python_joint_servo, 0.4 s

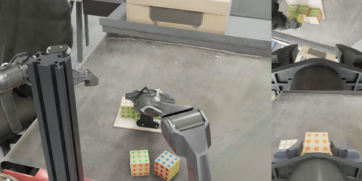R joints 38 115 -83 -72 29 -91, 488 -42 107, 84 8 -54, 9 -100 0, 66. L joints -24 71 -62 0 31 -23, 348 152 228, 73 -32 -60, 14 93 -32, 85. Camera -548 -284 913, 77 23 -59, 28 -96 0
right.servo_j([0.659, 2.001, -1.440, -1.253, 0.513, -1.593])
right.gripper.move(0.066)
left.servo_j([-0.412, 1.247, -1.075, -0.003, 0.547, -0.401])
left.gripper.move(0.085)

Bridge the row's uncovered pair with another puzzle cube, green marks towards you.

right.servo_j([0.676, 1.841, -1.387, -1.100, 0.543, -1.689])
right.gripper.move(0.068)
left.servo_j([-0.543, 1.329, -1.011, -0.084, 0.475, -0.099])
